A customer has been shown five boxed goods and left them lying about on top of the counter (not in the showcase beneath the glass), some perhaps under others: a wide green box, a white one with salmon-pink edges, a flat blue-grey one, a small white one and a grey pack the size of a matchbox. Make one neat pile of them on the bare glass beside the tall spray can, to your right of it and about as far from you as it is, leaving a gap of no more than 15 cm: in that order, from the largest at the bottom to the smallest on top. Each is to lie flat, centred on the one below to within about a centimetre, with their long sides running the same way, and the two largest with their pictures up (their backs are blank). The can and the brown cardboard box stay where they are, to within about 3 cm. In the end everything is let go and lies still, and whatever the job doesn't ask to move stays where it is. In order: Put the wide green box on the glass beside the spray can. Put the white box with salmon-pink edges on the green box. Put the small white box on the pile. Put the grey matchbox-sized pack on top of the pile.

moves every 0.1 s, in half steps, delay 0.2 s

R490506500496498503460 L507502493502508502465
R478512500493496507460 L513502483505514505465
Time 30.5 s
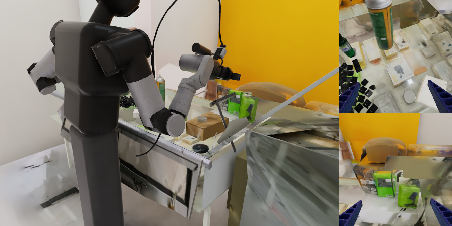C520 R570561536560527575579499438104e499583447 L447593600574558534541501409104e346567539

R472510501493494507460e524490477 L515504481505516505478
R474508501493494505460e529488472 L516504478505518505495
R481508498494496503460 L511502486503512504500
R480508500495498505460 L511502486503512504500
R476512501493496505473 L513504483503516506500
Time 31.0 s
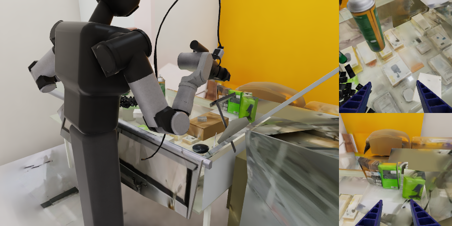C520 R565564536555535576581501441027e502581444 L451594596576559527529506405069e346565542

R474510501493494505491e518490488 L515506481504516507500
R473510499493496507500e520488486 L515504481505516507500
R482506500494498503500 L511502486505512503500
R480506502496496503500 L511502486503512504500
R478510500495496507500 L515504481503516506500
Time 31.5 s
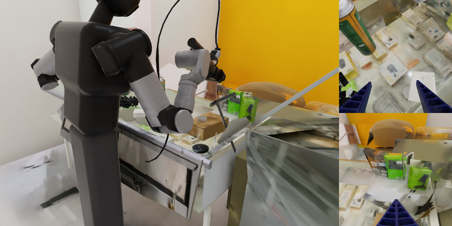C520 R559568536551542575582502443000e504580443 L454595591576562520517511402069e346563548

R473512499493494507500 L517504480505518505500
R474510501493494505500 L515504481505518505500
R482506500494496503500 L509502486503512504500
R482506500495496505500 L509504486503510504500
R477510498495496505500 L513506481503514506500
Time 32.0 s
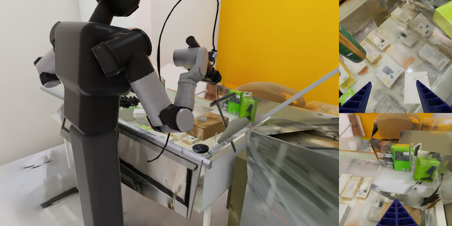C520 R553571535545549575584504446000e505579443 L457595587575565512503515401069e348561553

R473510499495496505500e513492491 L515504481505518507500
R471514498493496507500e517490491 L515502481505518505500
R483508497494498503500 L510502488503512504500
R484506499496498503500 L510504488503512504500
R479512496495496505500 L513504483505516505500
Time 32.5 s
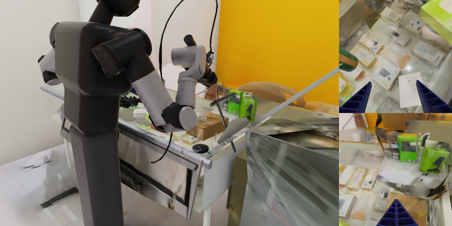C520 R548573535541555573585506448000e507578443 L460596583574567505490518402069e350560558

R473514497495496505500e512492489 L516504478505518507500
R473512497495496505500e517488484 L516504478505518507500
R483508497496496503500 L509504486503510504500
R483508497496498503500 L510504488503510504500
R478512494495496505500 L513504483503514506500
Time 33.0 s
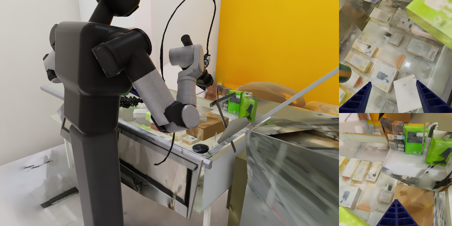C520 R542577534536559572587508451000e510576441 L464597578571571498476521405069e354559565

R475516495495496505500e515488485 L515502481505518505500
R475514495495498505500e518486480 L515504481505518505500
R481512496494496503500 L510504488503512504500
R481510496 L509504486503512504500
R480512494496498503500 L513504481505516505500
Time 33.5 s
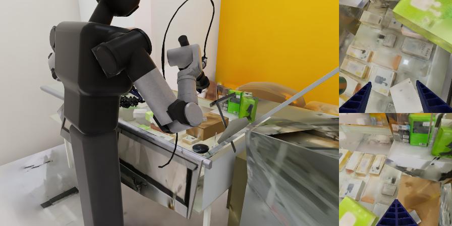C520 R537580533531564570587510452000e512575438 L467598574567574492463523410069e359558570

R474518493495496505500e515486483 L517504480505518507500
R472516493495496505500e518482480 L515504481505518507500
R487508494 L510502488503510504500
R485508497496498503500 L510502488503510504500
R480514494496498503500 L511504484505516505500
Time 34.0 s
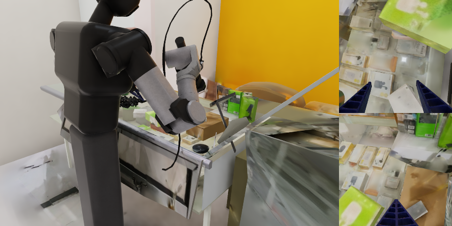C520 R532583531528567569588511454000e514573435 L470598570562577486451525417069e365557575

R474516493497496505500e513486481 L515504481505518505500
R472516491495496505500e516482478 L515504481505518505500
R486510493 L509502486503512504500
R483510495498498502500 L511502486503510504500
R480514494496498503500 L513504483503514506500
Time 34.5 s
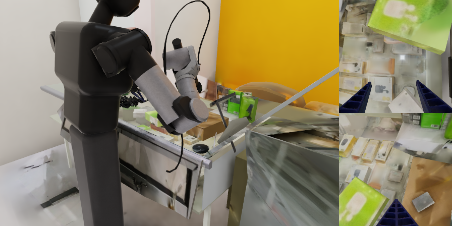C520 R527587529524571567589512455000e515571433 L473599566557580481439526425069e372557579

R474516493497498505500e512486487 L517504480505518505500
R474516493497496505500e515482485 L517504480505518505500
R485510495 L509502486503512504500
R483510495496498503500 L511502486503512506500
R478514492496498503500 L515504481505516507500
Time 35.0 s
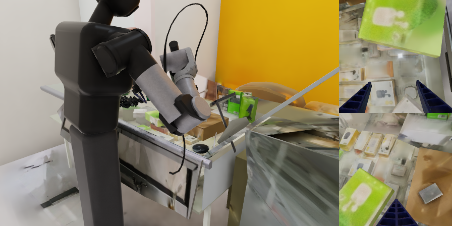C520 R522590528521573565589514457000e516569431 L476600562551583478429526434069e379557582

R474516493495498505500e509488492 L518502476505520505500
R476516492495498505500e513484491 L514504479505518505500
R480512494496496503500 L517504480505518505500
R478512494 L518504478505520507500
R478514492496498503500 L518504476505520507500
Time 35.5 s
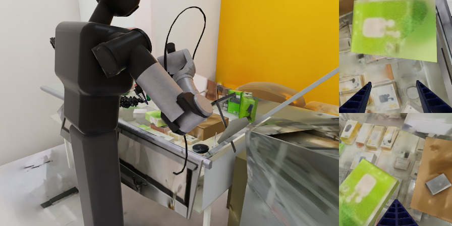C520 R516594526517576563589515458000e518568430 L480601557543587474418525448069e390557584

R480512494e509490494 L515502481503516506500
R481510496497496505500e511486494 L506502491501508504500
R480510494496496503500
R482512493496498503500
R487508496
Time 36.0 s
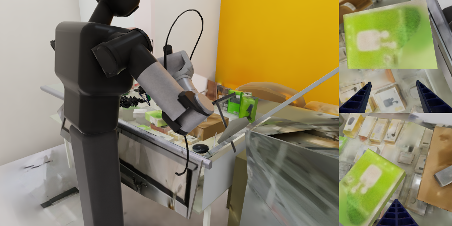C520 R512597524514578561590516459000e518567428 L482602553536589472412522457069e398556585

R487508496e507490495
R485510495498498502500e509488494
R487508494498496502500 Le497490507
R489506496 Le497488507
R491508496496500503500
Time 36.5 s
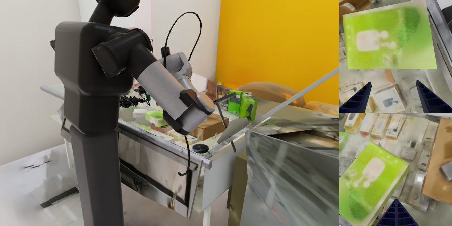C520 R508599523511579560590518460000e519566428 L482602553536589472412522458069e398556585

R489508496
R489506498
R489504498498498500500e510490498
R491504498e512486498
R494504499
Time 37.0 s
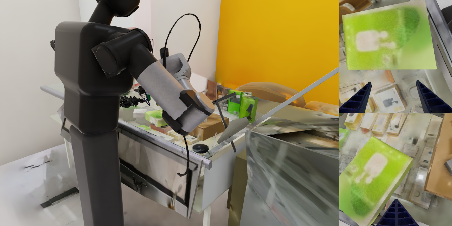C520 R506601522510580559590518460000e519566428 L482602553536589472412522458069e398555585

R491506498498498502500
R491504498
R493504497
R491506498
R489506496498498502500 Le497490507
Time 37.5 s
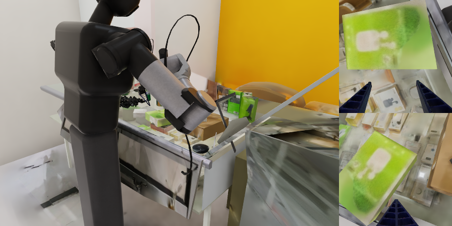C520 R505602522508581558590518461000e520565428 L482602553536589472412522458069e398555586

R489506496e506492499 Le497488507
R494504499e508490498
R498504498
R498502500
hold
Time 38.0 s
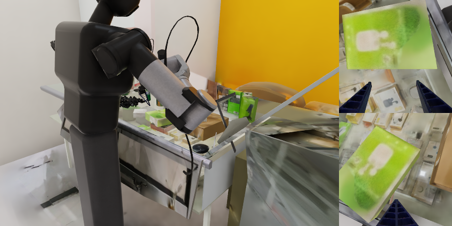C520 R503603521507582557590519461000e520564428 L482602553536589472412522458069e397554586

hold
hold
hold
R498512500 L500512500
R500524502 L500524500
R500530500 L498532498
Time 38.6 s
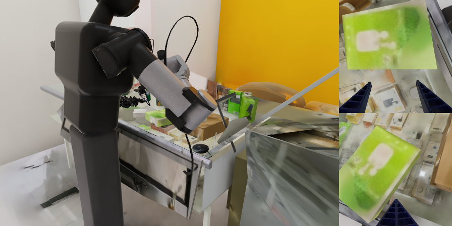C520 R503603521507582557590519461000e520564427 L483602553536589472412522457069e397554586

R500530500498500502500 L500530498
R498522500 L500520498
R500522500 L500522498
R500526500 L500526498
R500530498 L498530498
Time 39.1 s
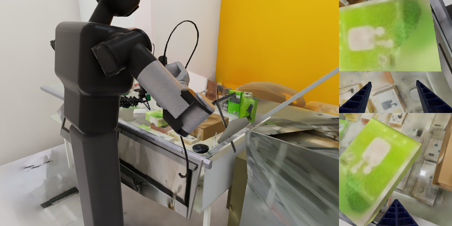C520 R503610522507582557590520462000e518566425 L483608553536589472412522457069e396556585

R500526500 L500526498
R498516500 L500518498e494494503
R498506502 L502508489e501492506
R497502505 L506500487
R499502504 L506498487
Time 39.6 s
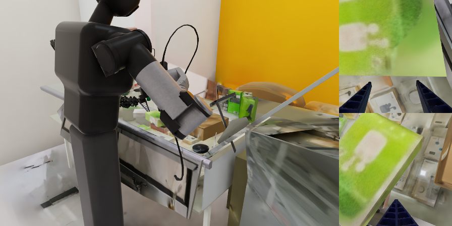C520 R502615522506582557590520461000e516567424 L483614553536589472412522457069e396557584

R498500509 L504498489
R494500513 L504500491
R494500513 L504500489
R494500511 L504500491
R498500509 L503500493
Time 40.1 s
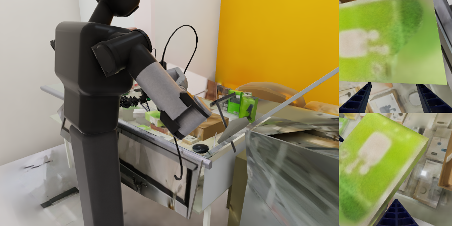C520 R501615524506582557590520462000e516569426 L484614550536589472412522457069e397557584

R498500509 L503498493
R496498509 L504498491
R495492507 L504494491e503490506
R497486507 L502488491e502488508
R495476507 L502476491
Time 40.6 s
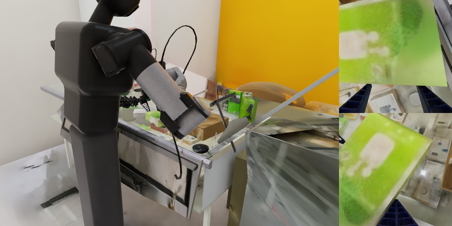C520 R501615525507583556590519461000e516569428 L484614550535590473412522457069e398557584

R497468507 L502468491
R497476507 L505476493
R497488507 L503490493
R497494505 L502496491
R497494505 L503496493
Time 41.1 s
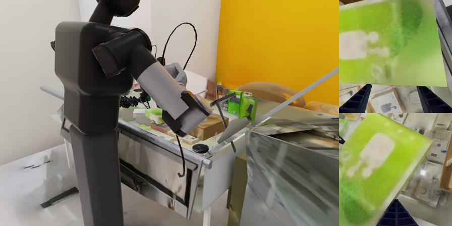C520 R501611525507583556590519461000e517568430 L484610550535590473412522457069e399555586

R497494505 L502496491
R497494505 L502496491
R497494507 L503496493
R497494507 L503496493
R497496505 L503496493
R497496505 L502496491
R503490514502496500500 L506492499500498498500
R507486523502492500500 L509486506500494498500
R512482528502492502500 L512482510500494498500
R510482531502494502500 L512482510500494498500
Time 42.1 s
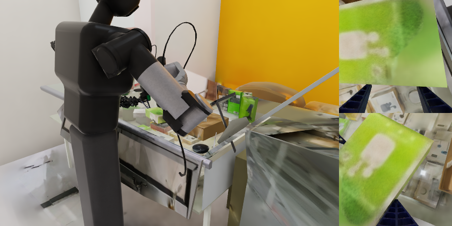C520 R501610526506583556591519463000e518568431 L484609551536590474413522456069e399554586

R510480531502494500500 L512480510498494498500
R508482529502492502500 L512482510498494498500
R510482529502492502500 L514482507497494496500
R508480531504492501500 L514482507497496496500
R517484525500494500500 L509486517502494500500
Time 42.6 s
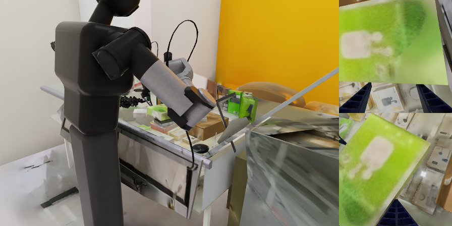C520 R504607532502583556593519468000e521565436 L487605555538589476416522450069e400553587

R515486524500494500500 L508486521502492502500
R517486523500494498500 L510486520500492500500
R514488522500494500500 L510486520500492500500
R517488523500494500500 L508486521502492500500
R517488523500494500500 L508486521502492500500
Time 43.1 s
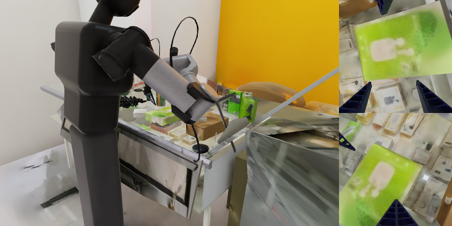C520 R507602538498582557595520476000e524562442 L490601558540589477420522445069e401551587

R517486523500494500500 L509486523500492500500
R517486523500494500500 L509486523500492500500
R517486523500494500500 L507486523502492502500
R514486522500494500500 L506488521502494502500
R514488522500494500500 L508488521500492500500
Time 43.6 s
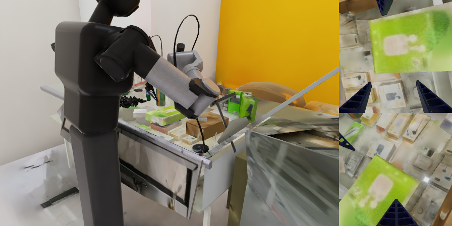C520 R511599544494582557596520482000e526559447 L492598562541589480423522440069e403549588

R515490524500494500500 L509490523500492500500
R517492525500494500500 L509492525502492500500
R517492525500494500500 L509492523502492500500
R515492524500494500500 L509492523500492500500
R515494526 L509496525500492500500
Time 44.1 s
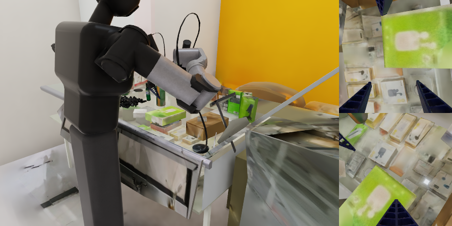C520 R514597550490582556597520488000e527556452 L494595566543589483427523435069e404548588

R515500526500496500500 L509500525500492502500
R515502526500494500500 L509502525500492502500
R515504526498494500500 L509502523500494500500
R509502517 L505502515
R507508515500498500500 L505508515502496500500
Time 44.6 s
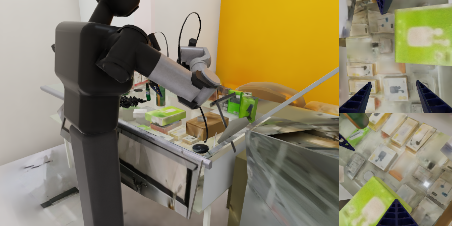C520 R518596556488582556598519493000e528554458 L496595572543589485431522431069e405547589

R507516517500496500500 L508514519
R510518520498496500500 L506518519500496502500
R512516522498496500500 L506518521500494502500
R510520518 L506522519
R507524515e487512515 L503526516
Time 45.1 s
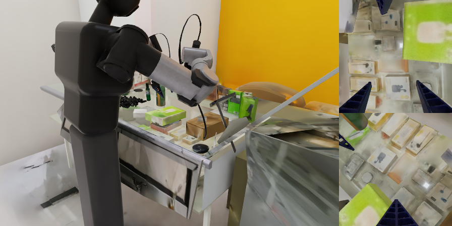C520 R520599561486582555598519497000e526554462 L498597576544589487434522429069e406548588

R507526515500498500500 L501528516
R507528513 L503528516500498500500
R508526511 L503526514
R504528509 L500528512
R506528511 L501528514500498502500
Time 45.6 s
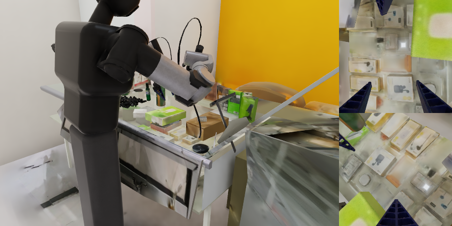C520 R522604565485582556598519498000e524555466 L500603580545589488435523428069e406550587

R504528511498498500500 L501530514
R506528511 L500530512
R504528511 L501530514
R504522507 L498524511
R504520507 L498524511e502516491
